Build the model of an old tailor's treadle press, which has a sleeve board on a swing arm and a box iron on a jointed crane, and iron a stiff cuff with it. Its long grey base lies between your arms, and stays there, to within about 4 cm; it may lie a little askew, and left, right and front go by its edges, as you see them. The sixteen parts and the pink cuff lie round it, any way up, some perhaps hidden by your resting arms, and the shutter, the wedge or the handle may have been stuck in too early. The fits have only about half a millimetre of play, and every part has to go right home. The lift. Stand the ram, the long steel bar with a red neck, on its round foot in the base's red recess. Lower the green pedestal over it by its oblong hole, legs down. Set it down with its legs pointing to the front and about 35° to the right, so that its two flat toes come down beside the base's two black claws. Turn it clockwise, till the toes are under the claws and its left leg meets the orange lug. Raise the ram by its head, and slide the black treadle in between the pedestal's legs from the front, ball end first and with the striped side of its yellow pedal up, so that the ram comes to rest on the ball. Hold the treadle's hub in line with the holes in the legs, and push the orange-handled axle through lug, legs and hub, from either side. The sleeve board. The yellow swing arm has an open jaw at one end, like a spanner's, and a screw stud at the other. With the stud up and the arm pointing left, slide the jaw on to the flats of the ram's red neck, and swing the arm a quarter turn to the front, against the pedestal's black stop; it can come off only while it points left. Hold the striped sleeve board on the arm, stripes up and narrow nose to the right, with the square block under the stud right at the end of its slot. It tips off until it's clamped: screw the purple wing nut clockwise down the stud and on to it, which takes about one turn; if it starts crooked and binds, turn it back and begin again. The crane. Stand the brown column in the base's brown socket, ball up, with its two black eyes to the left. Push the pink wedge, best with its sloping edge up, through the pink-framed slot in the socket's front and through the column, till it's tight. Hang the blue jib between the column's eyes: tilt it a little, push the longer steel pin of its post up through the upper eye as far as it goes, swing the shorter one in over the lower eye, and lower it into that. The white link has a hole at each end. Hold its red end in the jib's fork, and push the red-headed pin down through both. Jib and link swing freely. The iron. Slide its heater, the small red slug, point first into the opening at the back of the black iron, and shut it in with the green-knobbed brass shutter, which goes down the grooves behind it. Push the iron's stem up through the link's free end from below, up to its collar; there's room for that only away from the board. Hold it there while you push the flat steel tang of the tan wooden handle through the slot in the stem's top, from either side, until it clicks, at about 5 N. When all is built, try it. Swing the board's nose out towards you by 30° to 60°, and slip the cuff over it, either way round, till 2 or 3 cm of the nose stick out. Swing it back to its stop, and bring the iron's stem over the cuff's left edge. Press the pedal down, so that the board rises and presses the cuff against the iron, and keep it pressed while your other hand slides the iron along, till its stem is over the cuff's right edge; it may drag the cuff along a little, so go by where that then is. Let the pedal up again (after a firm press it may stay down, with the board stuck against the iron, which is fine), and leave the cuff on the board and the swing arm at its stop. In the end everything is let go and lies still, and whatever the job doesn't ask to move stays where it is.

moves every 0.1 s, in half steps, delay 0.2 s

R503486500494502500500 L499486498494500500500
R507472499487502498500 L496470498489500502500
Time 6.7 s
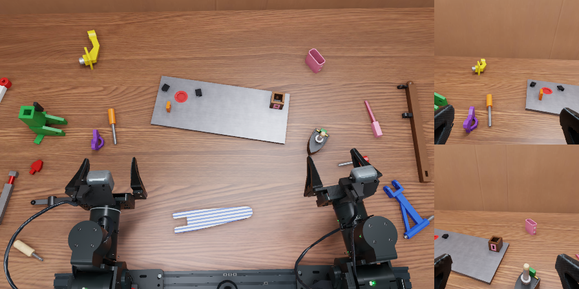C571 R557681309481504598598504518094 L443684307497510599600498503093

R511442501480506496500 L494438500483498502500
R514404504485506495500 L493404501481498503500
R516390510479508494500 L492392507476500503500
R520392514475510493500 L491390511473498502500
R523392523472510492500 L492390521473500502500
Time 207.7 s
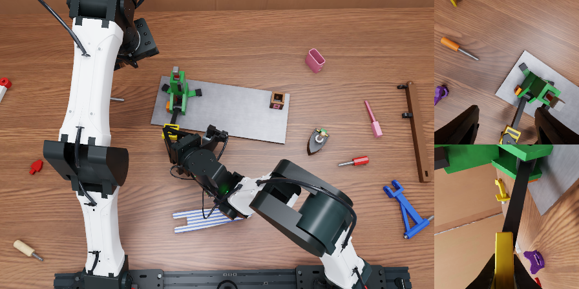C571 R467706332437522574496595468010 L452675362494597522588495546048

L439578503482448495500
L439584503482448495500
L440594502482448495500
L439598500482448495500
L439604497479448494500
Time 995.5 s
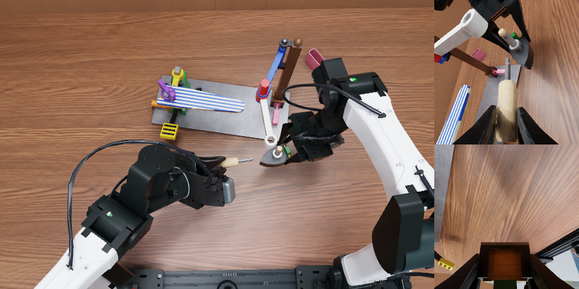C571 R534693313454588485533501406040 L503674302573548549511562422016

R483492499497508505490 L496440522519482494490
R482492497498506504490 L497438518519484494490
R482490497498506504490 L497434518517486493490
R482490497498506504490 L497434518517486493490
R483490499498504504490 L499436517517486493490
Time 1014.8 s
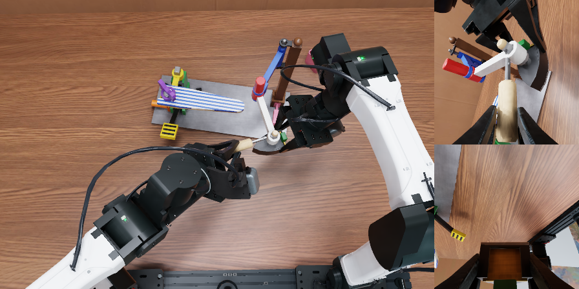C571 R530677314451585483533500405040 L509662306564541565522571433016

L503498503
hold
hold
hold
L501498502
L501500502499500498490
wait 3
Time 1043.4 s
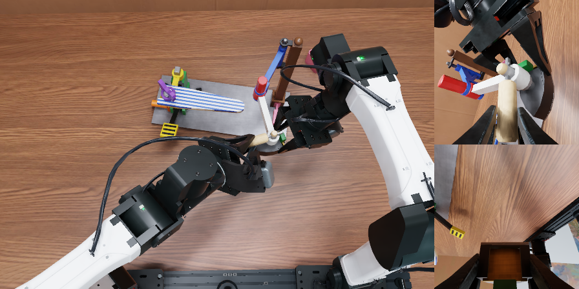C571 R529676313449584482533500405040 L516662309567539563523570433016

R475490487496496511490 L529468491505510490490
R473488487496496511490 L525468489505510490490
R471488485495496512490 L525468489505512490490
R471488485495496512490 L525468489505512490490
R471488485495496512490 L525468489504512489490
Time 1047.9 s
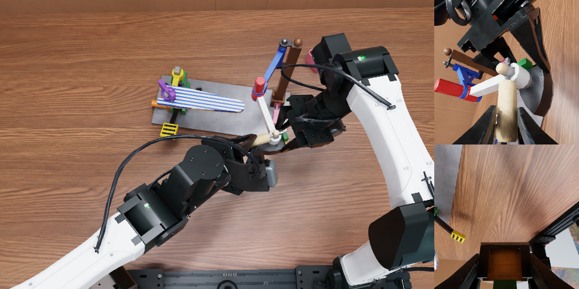C571 R530677314451586483533500406040 L517663309566540564522571433016

R524504509502506493490 L481520506498494507490
R524504509502506493490 L481520506498494507490
R522504507502506493490 L483518505498494507490
R522504507502506493490 L481520503498494507490
R522504507502506493490 L483520505498494507490
R522504507502506493490 L483520505498494507490
R522504507502506493490 L483518505498494507490
R519504507502504493490 L483520505498494507490
R518504505502504493490 L483518505498494507490
R518504505502504493490 L481518506498494507490
R518504505502504493490 L481518506497494505490
R513502502500502494490 L487514503498494504490
R508502501 L491508502
R506500500500502497490 L493504504500496503490
R506500500 L493502504
R500498497500500500490 L497502503500496500490
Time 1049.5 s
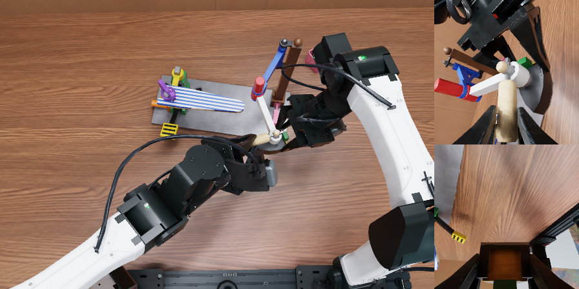C571 R531677315452586484533501406040 L517663309565541564522570432016

R495496494498500501490 L501502502
R493496492 L504502502
R493496492
R496496495
R496496493
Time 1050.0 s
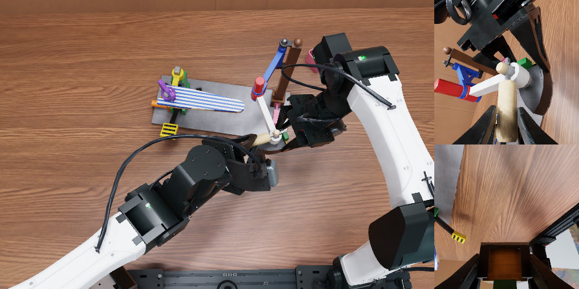C571 R531677315452586484533501406040 L517663309565541564522570432016

R495496494
R495496494
R495496494
R495496494
R495496494
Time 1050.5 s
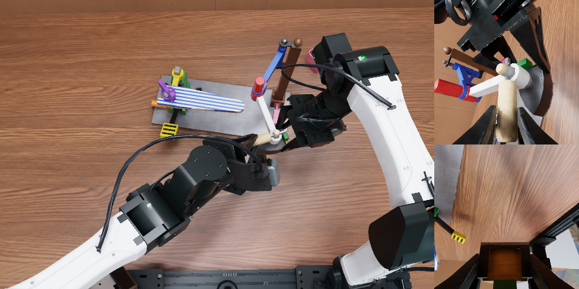C571 R531677315452586484533501406040 L517663309565541565523570433016

R498496494
R498496494
R496496495
R496496495
R496496495
R496496495
R496496495
R496498495
R497498497
R497498497
R497498497
R497498497
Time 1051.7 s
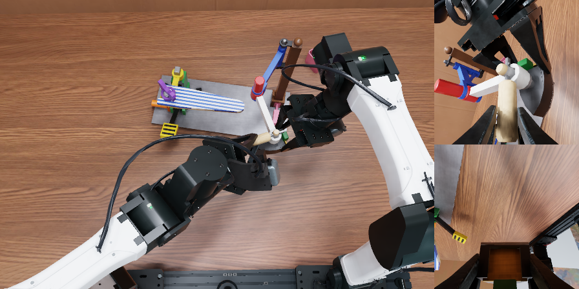C571 R530677315451586484532500405040 L517663309564541565523570433016

R497498497
R497498497
R497498497
R497498497
R497498497
R497498497 L500502500500500500536
R497498497 L500500500500500500536
L499502498500500500525
R507498505
R507498505 L493498492
R507498505 L488496486
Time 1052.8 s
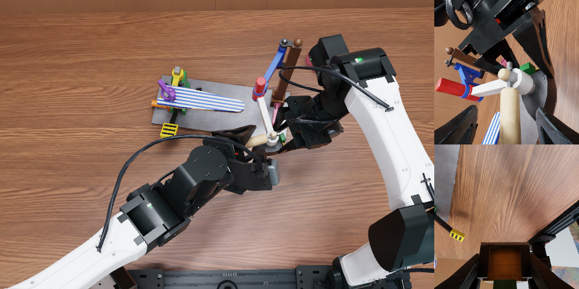C571 R529677314451585483533500406040 L518662310564540565524571433051

R510502505 L480490480
R512506508500504500490 L473486473
R511506506 L473484473
R509504508 L478490474
R511506506 L479498479
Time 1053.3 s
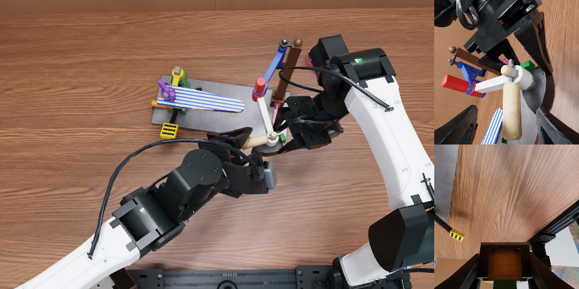C571 R529677313450585483533500406040 L515660307565540565524571433051

R509506508 L484502485
R511506506 L484504485
R511504506 L486504483
R511506506 L483502480
R511506509 L483500483
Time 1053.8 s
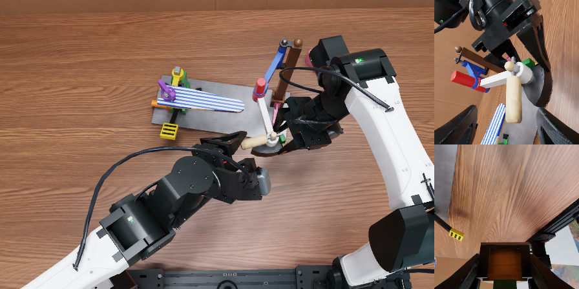C571 R529677313450585483533500405040 L512658304565539565524571434051

R512504508 L485502486
R512504508 L491506489
R511506509 L493508492
R511506509 L493510492
R511506509 L493510492
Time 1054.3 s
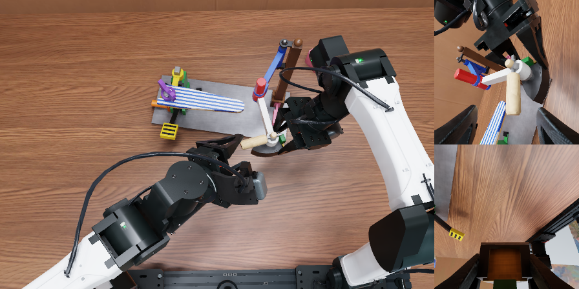C571 R529677313450585483533500405040 L511657303565539566524571434051

R512506508 L493510492
R512506508 L493510492
R512506508 L492510494
R512506508 L495506497
R511506509 L497502497
R508504506
R507504505
R507504505
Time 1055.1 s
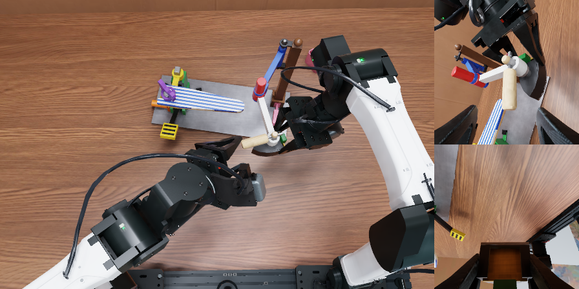C571 R529677313450585483532500405040 L511658302564540565524571433051

R507506505
R507506505
R507504505
R507504505
R507504505
R507504505
R505504503
R504504505
R503504503
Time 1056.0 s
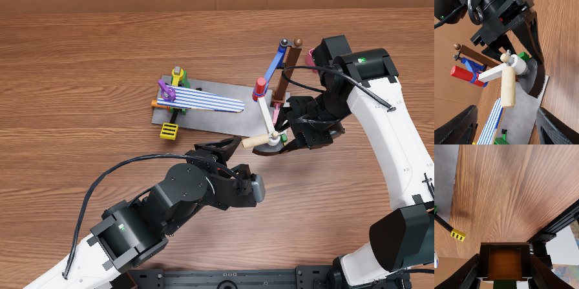C571 R530677314450585483531500405040 L510658302564540565523571433051

R503504503
R503504503
R503504503
R517502498500506497490 L489502502496496498500
R529500493502514496490 L476504503495492497500
R540500491502522496490 L463504506491482492500
R545500490500526497490 L451504511486476491500
R543500492499528498490 L438506517481466487500
R540500494499528498490 L429506519478462487500
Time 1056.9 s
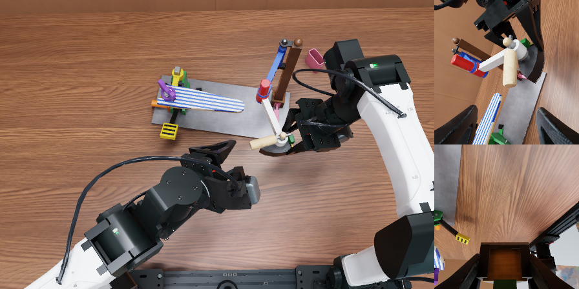C571 R535677313449585489523501403040 L506659301562542566528567431051

R536502495497526500490 L424506519478458484500
R533502495497522500490 L422504520477456483500
R520502496497514500490 L422502520479456482500
R507502496497508500490 L423500522479456482500
L425496521480458480500
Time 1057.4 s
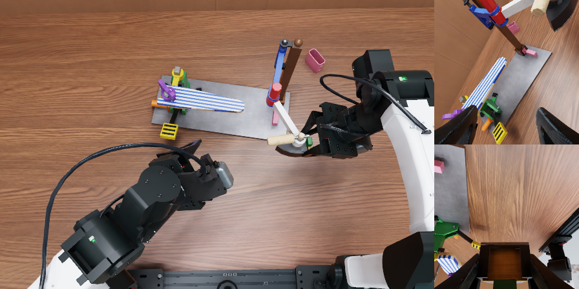C571 R543677312448585497508501400040 L491663303546551573549554431051

L426490519482458479500
L428482518484460479500
L432478517484462479500
L434476515486464478500
L437478516485464476500
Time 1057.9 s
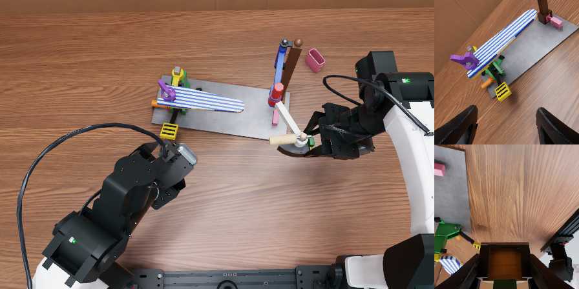C571 R543677312448585497507501400040 L473667306526561575571540442051

L438480514483466478500
L441480515484466479500
L441484517484468479500
L441488517484468479500
L438488517484468479500
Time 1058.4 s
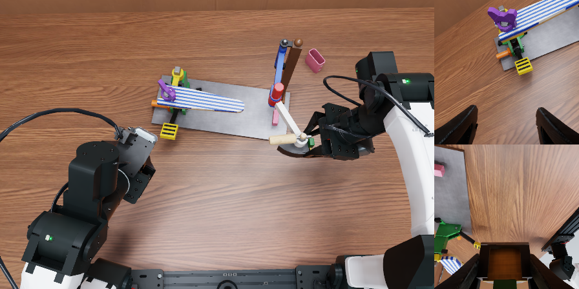C571 R543677312448585497506500400040 L456668307511570571588526461051

L441486517486468481500
L439486519487468482500
L438486520487468482500
L436486518487466482500
L441486520488468484500
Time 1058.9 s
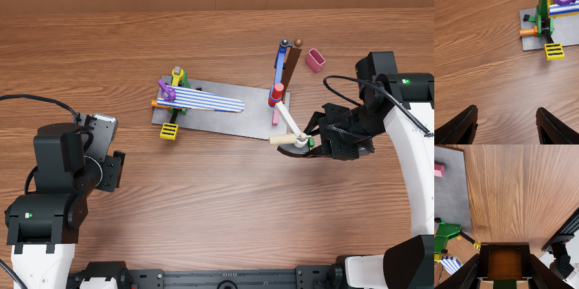C571 R543677312448585497506500400040 L443670308500579561597514481051

L459482517494478487500
L465482518496482490500
L468484515496484490500
L466484516496482490500
L476484515499486493500
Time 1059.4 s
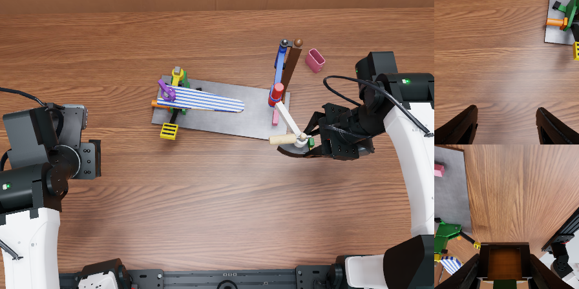C571 R543677312448585497506500400040 L431672310495587549600506500051

L479484516502490493500
L481484514503492495500
L478484514500492494500
L483484514500494494500
L482484516503494495500
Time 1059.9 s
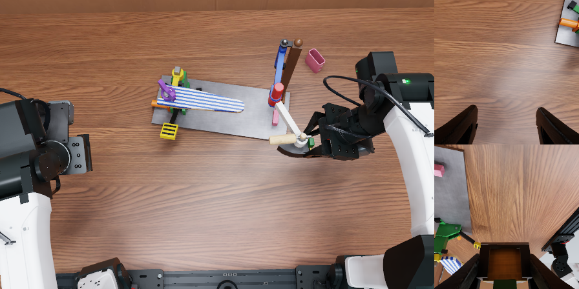C571 R543677312448585497506500400040 L427673310493589545600503508051

L481484514503492495500
L485484513503494495500
L491484514505496496500
L495484512505498496500
L495482512506498498500
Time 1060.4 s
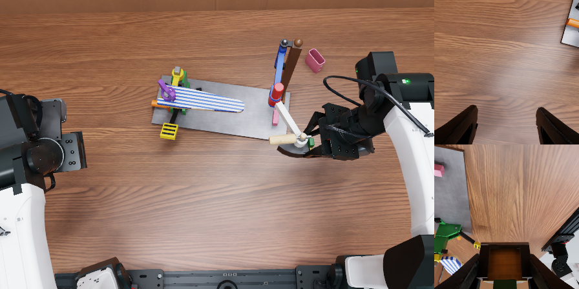C571 R543677312448585497506500400040 L425673310493590543599502512051

L495482512506500498500
L495482512506500498500
L495482512506500498500
L495484512506500498500
L495482512506500498500
L495484512506500498500
L495482512506500498500
L495484512506500498500
L495482512506500498500
L495482512506500498500
L495482512506500498500
L495482512506500498500
L495484512506500498500
L496488511
L498494507
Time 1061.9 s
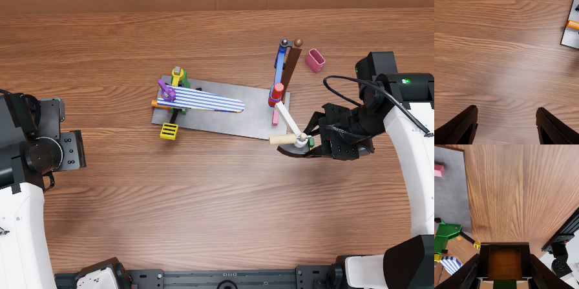C571 R543677312448585497506500400040 L424672311493589544599501513051

L498494507
L500494506
L500494506
L498494504
L498494504
L500494506
R500500500500500500536 L500494506
R500502500500500500536 L498494504
R500500500500500500528 L498496504
R500496503 L498496504
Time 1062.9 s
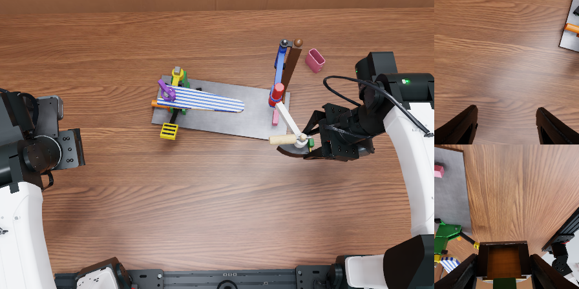C571 R543678311449586496505498400074 L424671311494589544599501513051

R505484503 L498494504
R511470504506496500500 L498496504
R522456510508496501500 L498496504
R530444519516496500500 L498496504
R537440527532492494500 L498496504
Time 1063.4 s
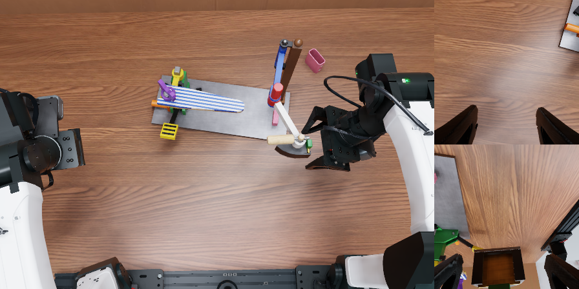C571 R545677310449586493503494400074 L424671311494589544599501513051

R541440528542488487500 L498496504
R543438528549484481500 L498496504
R543430528555480478500 L498496504
R541424528558478476500 L498498504
R539424530557476474500
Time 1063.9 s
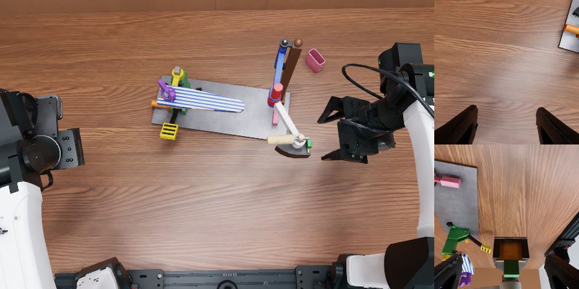C571 R552671314454589503504506400074 L424671312494589545599500513051

R534424529556474473500
R531424529556472473500
R528422529553470472500
R525420526552468471500
R521418527552466471500
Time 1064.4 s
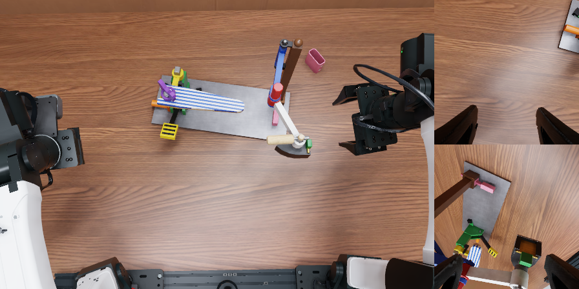C571 R558662319466591525520533408074 L424671312494589545599500513051

R517418525550464469500
R513416524550464469500
R508416522550462469500
R504416520549462468500
R499414520548462466500
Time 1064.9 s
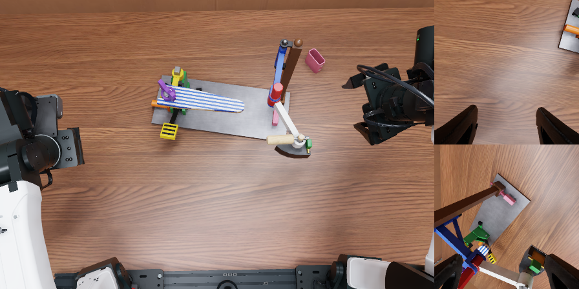C571 R561653325473588540541548422074 L424671312494589545599500512051

R493414519546460468500
R492414518545458466500
R489416518545458466500
R485420519543458465500
R482424519542458466500
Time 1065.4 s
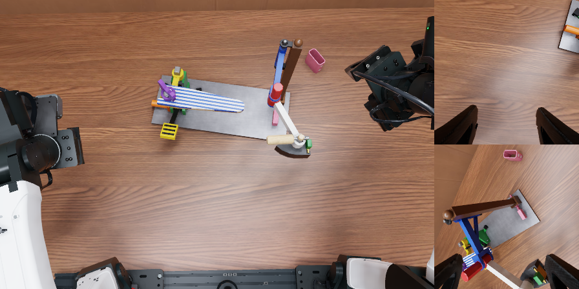C571 R561643330478581554563554444074 L424671312494589545599500512051

R482424519540458467500
R479428518539458466500
R475430520538458464500
R470436521536458466500
R472436522536458466500
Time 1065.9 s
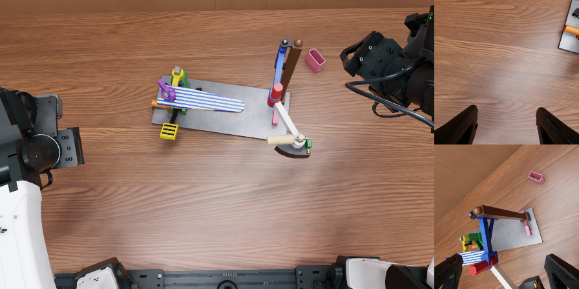C571 R558635334478575563580551468074 L424671312494589545599500512051

R467438521535456464500
R465438520535456464500
R460442519536456466500
R460444519536456466500
R458448516533456465500
